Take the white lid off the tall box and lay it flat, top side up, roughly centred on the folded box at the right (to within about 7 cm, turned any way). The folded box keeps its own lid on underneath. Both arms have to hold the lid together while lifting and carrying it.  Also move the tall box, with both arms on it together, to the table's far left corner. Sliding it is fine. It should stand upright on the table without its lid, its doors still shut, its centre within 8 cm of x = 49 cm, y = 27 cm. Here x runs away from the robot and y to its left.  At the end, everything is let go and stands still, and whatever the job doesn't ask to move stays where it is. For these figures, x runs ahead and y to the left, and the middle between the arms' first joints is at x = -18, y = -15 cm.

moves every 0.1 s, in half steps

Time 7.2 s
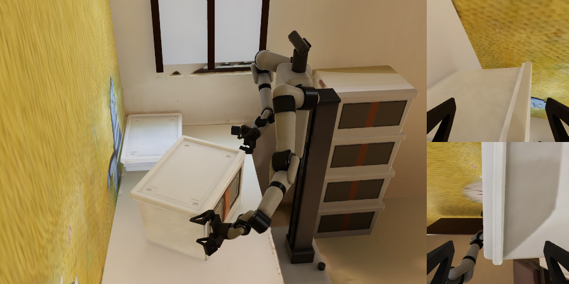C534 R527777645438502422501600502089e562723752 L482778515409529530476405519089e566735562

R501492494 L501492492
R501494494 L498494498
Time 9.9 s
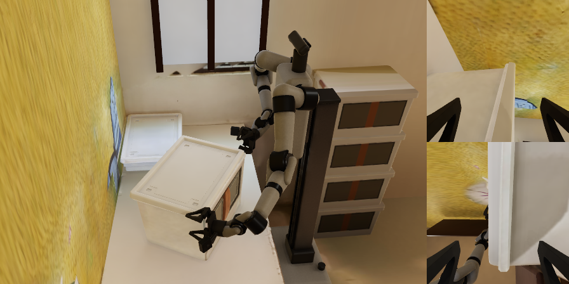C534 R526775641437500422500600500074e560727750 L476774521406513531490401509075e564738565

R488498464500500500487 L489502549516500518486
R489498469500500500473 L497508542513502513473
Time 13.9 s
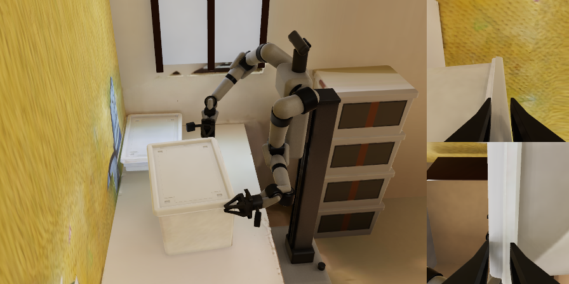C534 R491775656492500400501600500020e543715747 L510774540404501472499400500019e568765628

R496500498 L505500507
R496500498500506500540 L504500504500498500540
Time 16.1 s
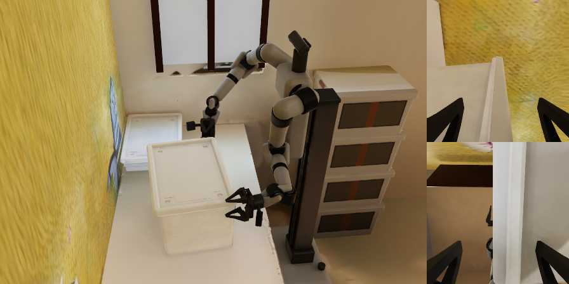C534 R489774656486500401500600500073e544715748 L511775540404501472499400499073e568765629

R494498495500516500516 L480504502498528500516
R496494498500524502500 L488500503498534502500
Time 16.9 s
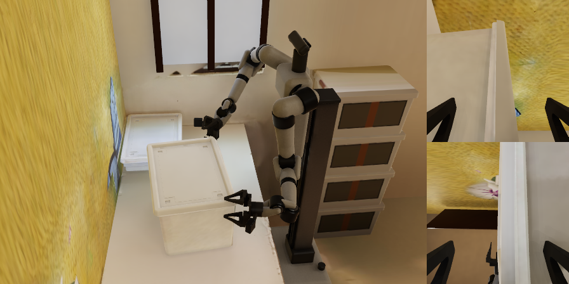C534 R486772656448500415499600501089e552713753 L509776544401499510501400500089e579769608

R498498496498528500500e525530507 L494502515500518500500e550506469
R500500496498530498500 L501508510500512498500
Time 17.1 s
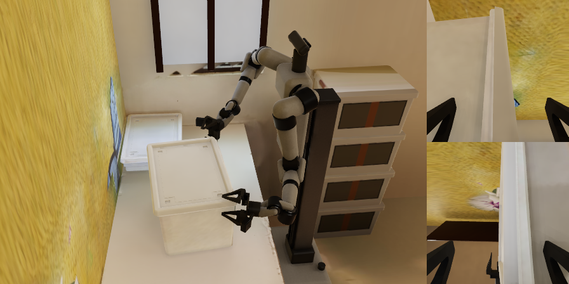C534 R485771656441499419499600500089e554716753 L507775546401499516501400500089e582769605

R502500496500528498500 L505506507498508498500
R505498492500524500500 L499502512500508500500e538502486
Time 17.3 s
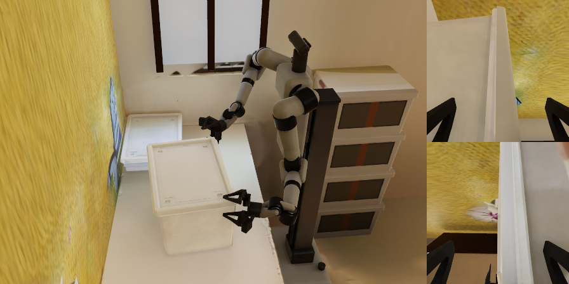C534 R485772657431501427499600501089e555718753 L508776546402500518500400500089e585769604

R501498492498520500500 L497500514500508502500e546504485
R503496486498514500500e517538496 L503506508500506500500
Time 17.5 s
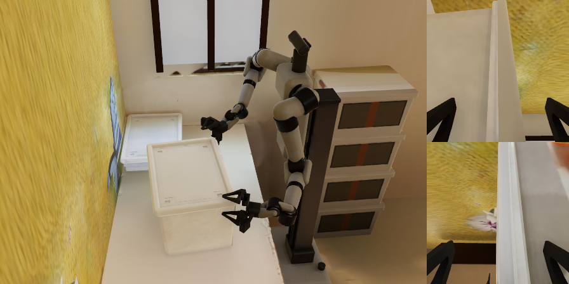C534 R486772656427501432500600502089e556720753 L508777547402499521500400500089e589770602

R503494488498510502500e517536496 L504502504
R503496492498510502500 L497500508500504500500e536498484
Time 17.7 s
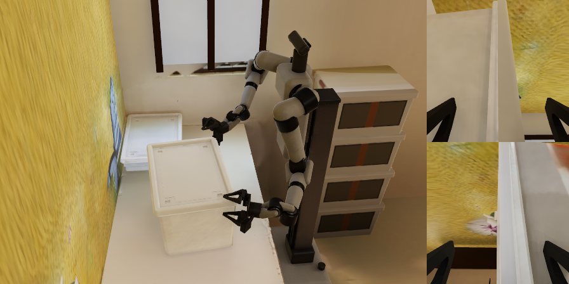C534 R486772656424501435500600501089e558724753 L508777547402500521500400500089e591770601

R501496494498508502500 L497500510502506500500e547498479
R503492488498508502500 L503502508500506500500
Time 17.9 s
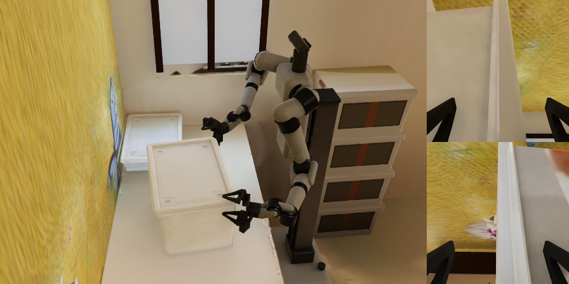C534 R485772656422501438500600502089e558725752 L508777548403500523500400500089e595769599

R503492488498508502500 L501502508
R505494488498506500500 L499500510500506500500e534494482
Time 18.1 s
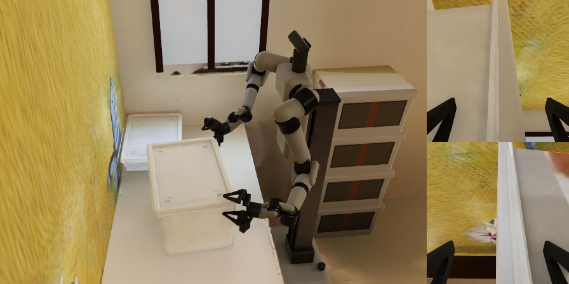C534 R486772656420501440500600502089e559726752 L508777548403500524500400500089e597769598

R503494490498506502500e513528493 L499500510500506500500e543492476
R500494484e511532491 L497502506
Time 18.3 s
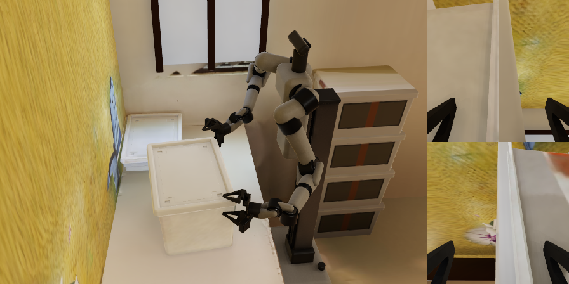C534 R487773655419501441500600502089e559728751 L508777548403501525499400501089e600768596

R494496479498504500500 L494502497498500498500
R485492472 L489500487496498496500
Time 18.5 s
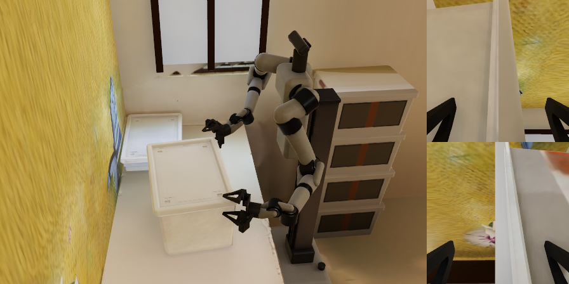C534 R486773654418502443502600502089e560731750 L508777548403502525499400501089e601768595

R478486461 L486500478494496495500e513492477
R476486447496496504500 L481498468493494493500e509488471
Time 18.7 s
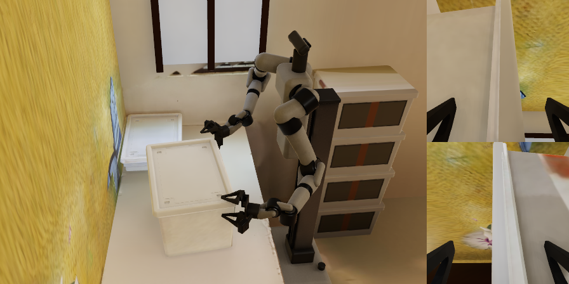C534 R484774652417503444502600502089e559734748 L507777545403504523497400504089e601767593

R472482439496496504500 L482498466493494493500
R471482435496494504500 L480502462493492491500
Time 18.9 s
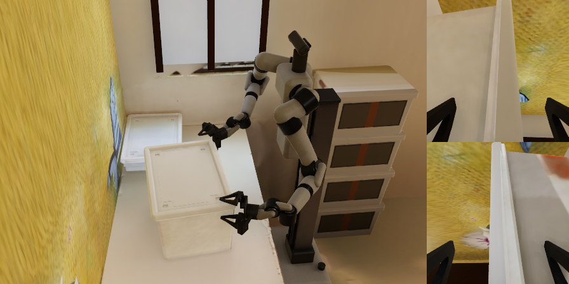C534 R482775647418504443503600503089e557737745 L506777541402507521494400506089e601766591

R467480434495494506500e483546454 L474500457493490491500
R467478434495494506500e483544452 L472498457491492491500
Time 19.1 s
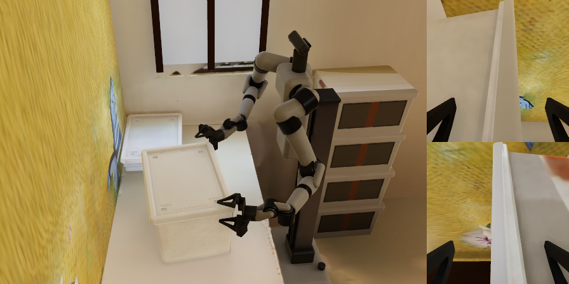C534 R477774642418503442501600503089e555741741 L503776537402510517491401508089e599765589

R469480434494496503500 L474500459491492491500
R471480433494496503500 L474502457493492491500
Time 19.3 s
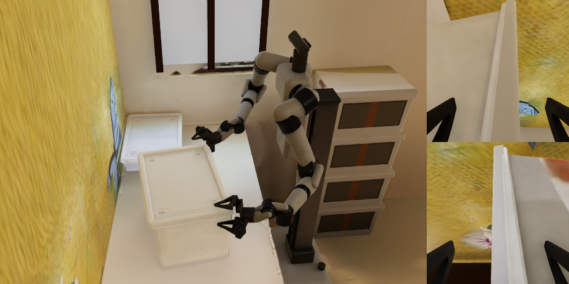C534 R475774639418502443501600502089e554743738 L502776534402513515488401510089e598765587

R471480431496494504500 L474500459493492493500
R469478434496494504500 L472500457493494493500
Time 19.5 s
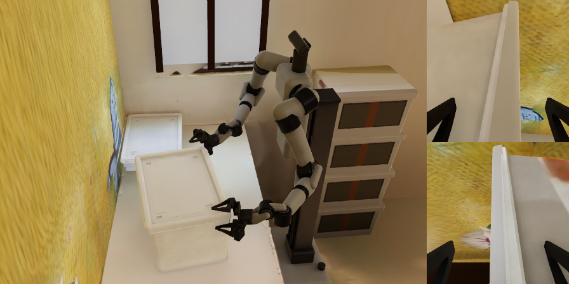C534 R473774634419503442502600502089e551746733 L500777529402516511485402512089e596764584

R467478434496494504500 L472498457493494493500
R469480432496494504500 L471498455492492495500e469484474
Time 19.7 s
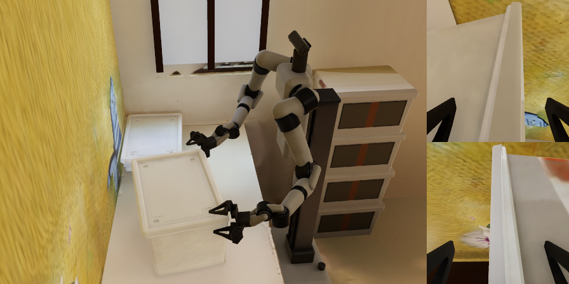C534 R469775628419503441502600502089e548748728 L497777523402520508481403515089e593762581

R469478430496494504500 L467498454492492495500
R469476430496494504500 L467498454492492495500
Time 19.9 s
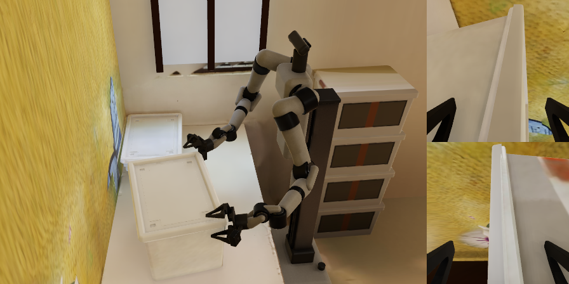C534 R466775623420503440502600502089e546749723 L494777519403522504479404516089e590760579

R469476430496494504500 L467496454492494497500
R473476431496494504500 L469494452492494497500
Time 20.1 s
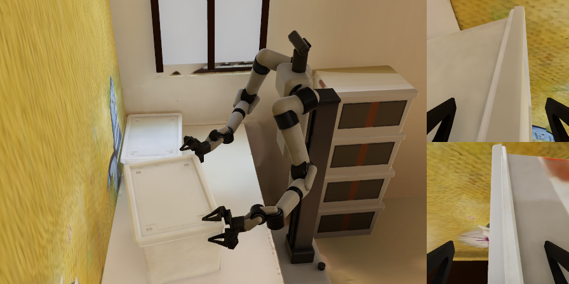C534 R462775618420502440502600502089e543750718 L492777514403524501477404518089e588758576

R473476431496494504500e480510440 L469496452492492497500
R471474431496494504500e480508440 L465494450492492497500
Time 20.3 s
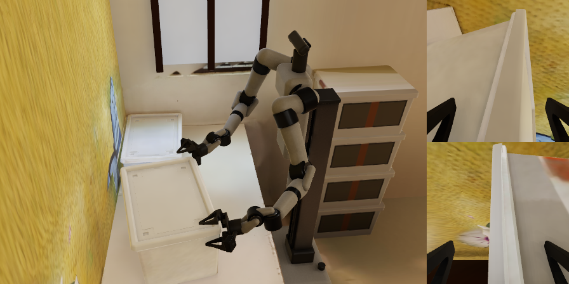C534 R459774613421502439501600502089e541750713 L489777509403525497475405520089e585755572

R473476431496494504500 L459496451494494497500
R471476429496494504500 L455498451492494497500
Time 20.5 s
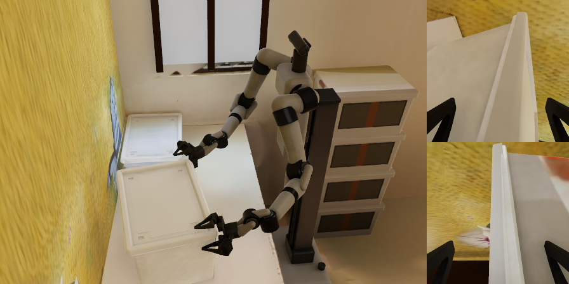C534 R457774609421502439502600502089e540751709 L486777505404526495473406520089e583753570

R468474426498494504500 L455498451492494499500
R470474428496494504500 L461496456492494499500
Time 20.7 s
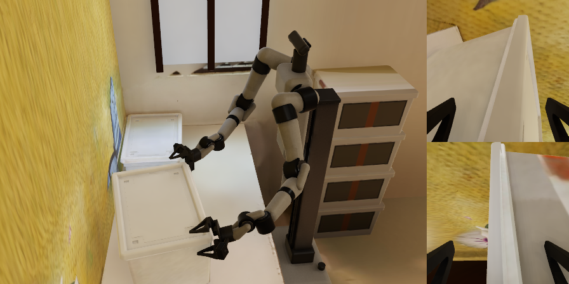C534 R452775603422503438502600503089e537750702 L482778499404527491471407523089e578747566

R473470433495494506500 L466494458494494499500
R480472442495494506500 L473492469496496502500
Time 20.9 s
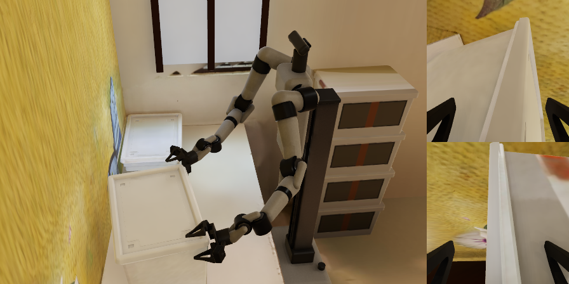C534 R449775599422504438503600503089e535749697 L479778494405528489470407523089e574743563

R485472448495494506500 L478492478
R501476474495504506494 L498492484503496506494
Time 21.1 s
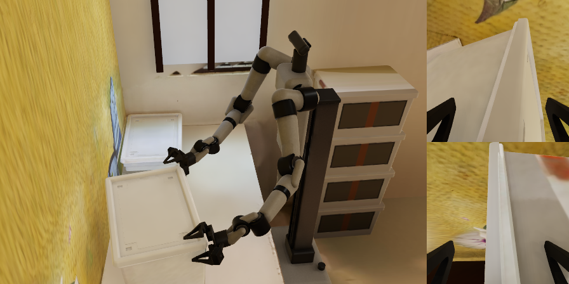C534 R447775597422504438502600503088e535748694 L478777492404527488471407523088e572740562

R513476493495512506494 L509492489509494507494
R517482506495516506500 L517498492513492507500
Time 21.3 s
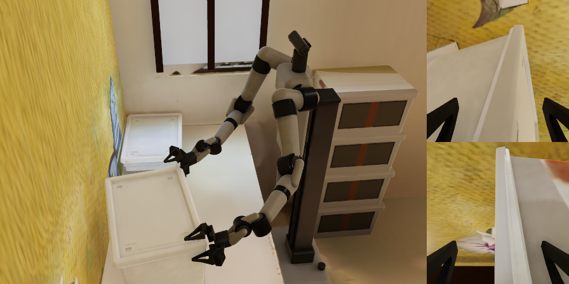C534 R448773597419502442501600502083e535749693 L479775490404524485473406520083e572740562

R519494510496512502500 L516506498513496505500
R515498508498508502500 L512508501510498503500
